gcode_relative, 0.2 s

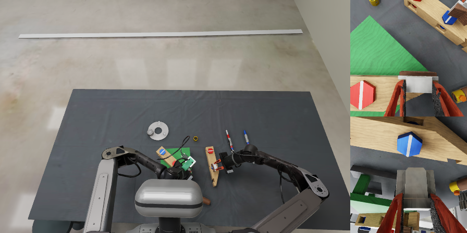R 355 -235 124, -2 52 -86, -96 -24 -12, 25. L 324 -69 172, 37 -36 -86, -71 -71 -1, 25. Camera 52 -24 1212, 50 1 -87, -1 -100 -2

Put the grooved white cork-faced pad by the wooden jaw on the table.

T1 G91 G1 X-10.2 Y0.9 Z-2.3 A3.1 B3.0 C-2.0 S0.0
T2 G91 G1 X0.0 Y0.0 Z0.0 A0.0 B0.0 C0.0 S0.0
